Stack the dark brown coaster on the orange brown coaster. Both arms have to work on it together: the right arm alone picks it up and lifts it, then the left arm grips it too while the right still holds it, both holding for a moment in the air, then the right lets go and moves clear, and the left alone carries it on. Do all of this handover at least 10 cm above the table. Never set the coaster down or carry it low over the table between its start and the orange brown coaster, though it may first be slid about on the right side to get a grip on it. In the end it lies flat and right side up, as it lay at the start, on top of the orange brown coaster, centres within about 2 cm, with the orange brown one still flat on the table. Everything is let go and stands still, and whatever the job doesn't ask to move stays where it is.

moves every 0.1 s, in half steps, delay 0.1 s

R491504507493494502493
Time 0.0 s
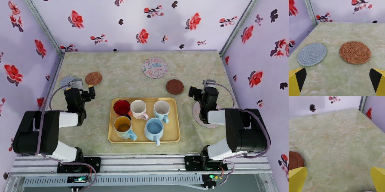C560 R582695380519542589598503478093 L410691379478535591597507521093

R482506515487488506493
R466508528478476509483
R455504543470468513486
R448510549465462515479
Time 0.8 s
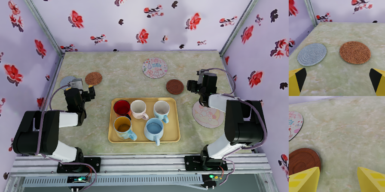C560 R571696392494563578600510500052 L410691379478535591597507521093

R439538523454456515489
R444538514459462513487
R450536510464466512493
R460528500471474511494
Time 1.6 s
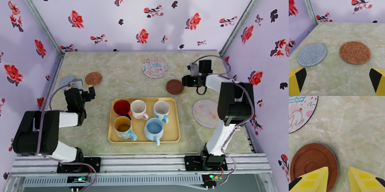C560 R561704398470580552595522519030 L410691379478535591597507521093

R485500499497492503500
R487498502497492503500
R487498502497492503500
R489498502499494504500
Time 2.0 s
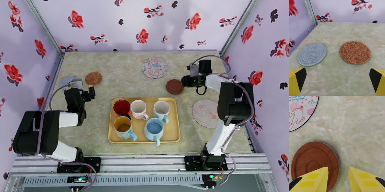C560 R561704398469580551595523521030 L410691379478535591597507521093

R492500499
R496502499
hold
hold
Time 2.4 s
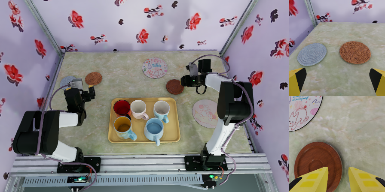C560 R560704398467580550594525523030 L410691379478535591597507521093

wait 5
R499504502
R497510501
R496516499
R494518498
R494516498
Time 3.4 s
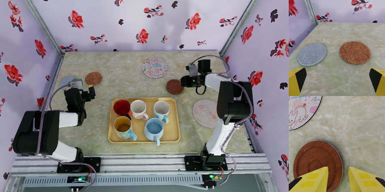C560 R559705398467580549594525523030 L410691379478535591597507521093

R497520497
R498526495
R498534493
R499530491
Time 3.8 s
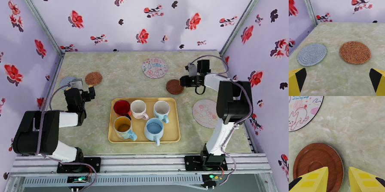C560 R558706399466580550594525524030 L410691379478535591597507521093

R499530491
R501528492
R501528492
R501526492
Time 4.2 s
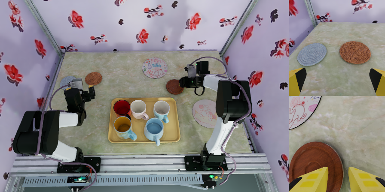C560 R558708399466580550594525524030 L410691379478535591597507521093

R501520492
R501516492
R501514492
R501516490
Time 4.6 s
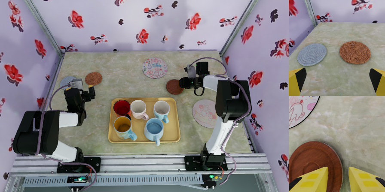C560 R558709399466580550594525524030 L410691379478535591597507521093

R501512492
R501506498
hold
hold
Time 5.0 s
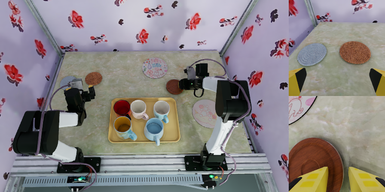C560 R558711398466580550594525524030 L410691379478535591597507521093

R504502499
R505502498
R503502497
R503502499
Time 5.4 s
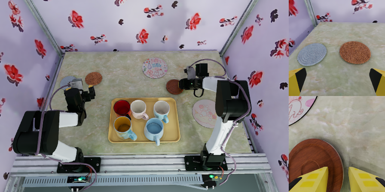C560 R558711398466580550594525523030 L410691379478535591597507521093

hold
hold
R502500501499500497470
R503500499499500497470
R504506495497500497488
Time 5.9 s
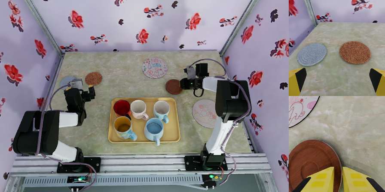C560 R558710398466579551594526524011 L410691379478535591597507521093

R505506493496500499490
R505506493496500499490
R505506493496500499490
R503506492
R503506492
R502506494
R502506494
R502506494
R501504496
R501504496
R499504496
R499504496
R501504496
R501504496
R501504496
R499504496
R501504496
R501504496
R501504496
R499502496
R499502496
R499504496
R501502496
R501502496
R501502496
hold
R499478497
R501454498
R501412498
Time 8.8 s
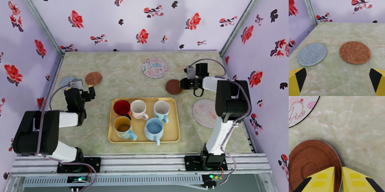C560 R558710398466580550594525524011 L410691379478535591597507521093

R500370500
R493330513510500501490
R485296531521500506490
R449294541529496508490
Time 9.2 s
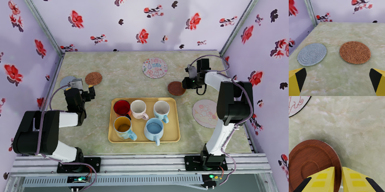C560 R560703393471587539595523520011 L410691379478535591597507521093

R413312535530494511490
R372362526525490513490
R352398521522490514490
R348414528524494517490
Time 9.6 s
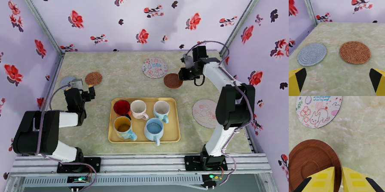C560 R548687393471588538594520527011 L410691379478535591597507521093

R349420537525498520490
R347428547527500520490 L509480503496502499494
R345438548524500521490 L521460506491506495494
R343442546522498521490 L540420512484510490485
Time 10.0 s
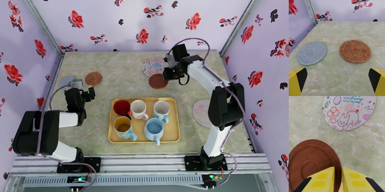C560 R527684391469588536592518534011 L410691378478537590597507521089

R339436546524498523490 L558380523484514486488
R344434544523500525490 L584382526471520481479
R349432542520500526490 L600412517453524477485
R369436538518502526490 L615464511437528473478
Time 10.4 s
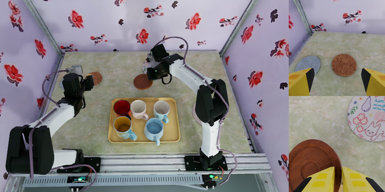C560 R505684392467588535590517540011 L418669385485540591599503515066

R385436537518502526490 L621500507430530471486
R411438534518504526490 L623538506423530470480
R427438533518504528490 L626552505423532470487
R443436535518504528490 L624546498434528472487
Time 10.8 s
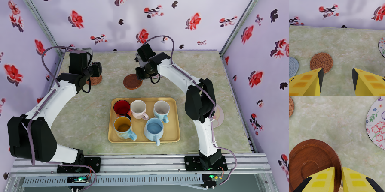C560 R492684392467588534589517543011 L436662393504561579600492500039

R451436536518506528490 L622536493446524474493
R455434537518504528490 L607534481458518481500
R454434534518504528490 L591530477467512484500
R454434534520504528490 L565524479476508489500
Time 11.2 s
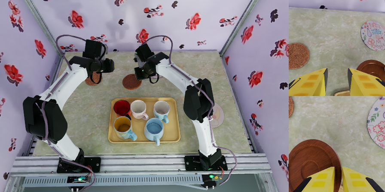C560 R492685393467588534589517542011 L453666395520576562598481492029

R454436534520504528490 L547516487484504492500
R456440533518502528490 L529508491489502494500
R459444532518500526490 L521502495493502495500
R466454528518500521490 L514500497495502496500
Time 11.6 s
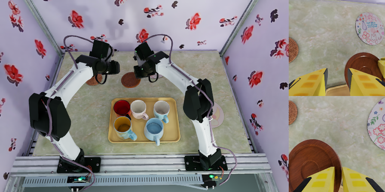C560 R490681394465586537590519540011 L459669393523580556597479491029

R475470521514498515490 L514498497495502496500
R482476515511498510490 L514500497495502496500
R488482510508498507490 L514498497495502496500
R494486506505498504490 L514500497
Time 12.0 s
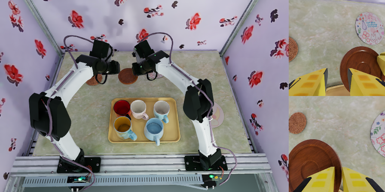C560 R487678397460582541588523541011 L459669393523580556597478492029

R497492501 L510502497
R500494500 L505504498
R503496499
R503496499
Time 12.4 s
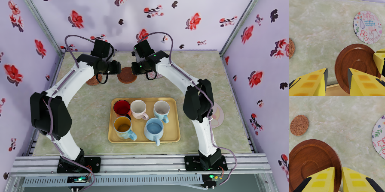C560 R486677397458581542588524542011 L460669393524581554597477491029

R503496499
R503496499
R503496499
R503496499
R503496499
R503496499
R503496499
R503496499
R503496499
R503496499
R503496499
R503496499
R503496499
R503496499
L502504501
L504510501
L508514501
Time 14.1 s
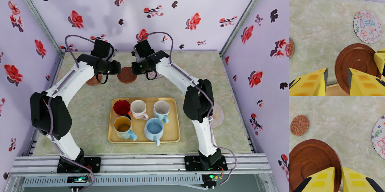C560 R486677397458581542588524542011 L461669393525581554597476491029

L510520501
L510524501501500498500
L506528502
L504534501
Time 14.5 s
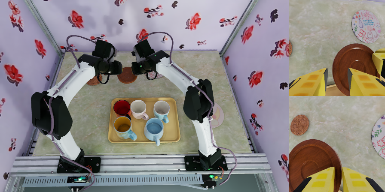C560 R486677397458581541588524542011 L462670393525580554597476490029

L504532501
L504532501
L504532501
L502532501
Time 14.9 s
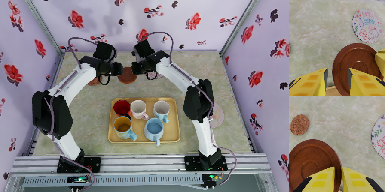C560 R486677397458581541588524542011 L463672393526580554597476490029

L500532500
L500534500
L500530500
L500524500
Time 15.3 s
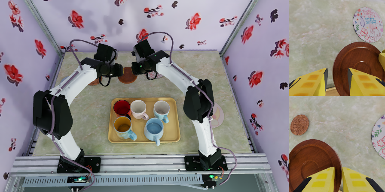C560 R486677397458581541588524542011 L463675393526580554597476490029

L500520500
L500518500
L499520497
L499520497
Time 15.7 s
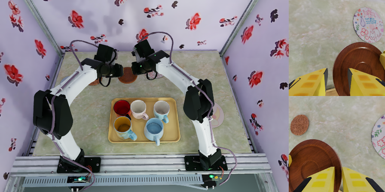C560 R486677397458581541588524542011 L463675393526580554596476490029

L499516497
L500506500
hold
hold
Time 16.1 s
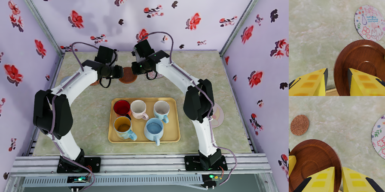C560 R486677397458581542588524542011 L463677393526580554596475491029

hold
hold
hold
hold
L498502499500498500471
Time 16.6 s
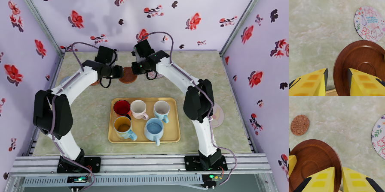C560 R486677397458581542588524542011 L463677393526580554596475491029

L498502499500500500471
L498500499498500499489
L498500499498500499489
L498500499498500499489
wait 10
R498500499500500500519
R497500501502500501519
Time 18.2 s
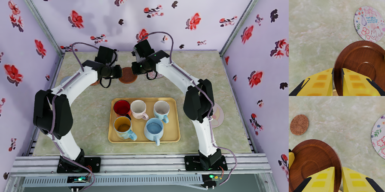C560 R486677397458581541588523542012 L463678393526580554596475491011

R499500502502502501515
L501490503
R501504498 L502484507507500498490
R501504498 L502484507507500498490
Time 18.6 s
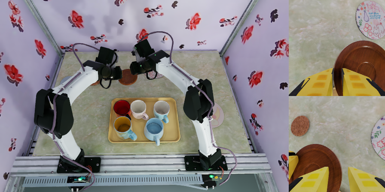C560 R486676397458580542587524542028 L463680392525582551597475491011

R503486497 L502484507507500498490
R506470496 L502484507507500498490
R532454494 L502484507507500498490
R556446492 L502484507507500498490
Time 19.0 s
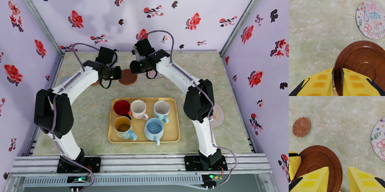C560 R486673398457579543587524543028 L463680392525582551597475491011

R560466487493500495500 L502484507507500498490
R578480490493498495500 L500486506506500500490
R586500486491496495500 L501488504
R585514482487494493500 L499488502
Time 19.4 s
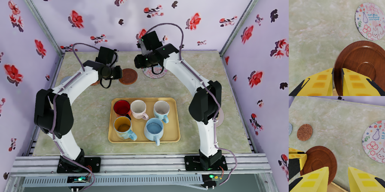C560 R494664398457577547588524541028 L463679393526581552596475491011

R587514482489494494500 L478490509
R585510482491492495500 L457490514
R571514479489492494500 L454492515
R554514481491492495500 L438492520
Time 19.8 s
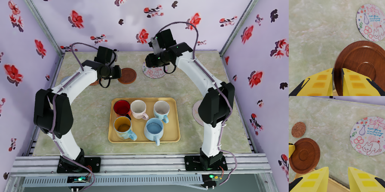C560 R508661398458578546588524540028 L460679394525581553597475492011

R536518481491490495500 L432490523
R533526478489490496500 L425492526502506501490
R526526480489492496500 L445496516499506502490
R519526481489494496500 L447508513497508501490
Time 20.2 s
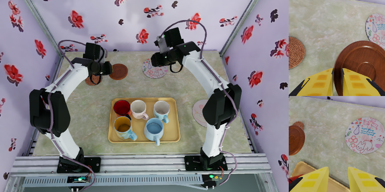C560 R513660398457577547588524541028 L448676399524579557597475494011

R511526483489494496500 L445518510493510502490
R507526481489494496500 L431524514491510501490
R506528483489494496500 L441530511489508502490
R506528483489496496500 L441544511486508503490
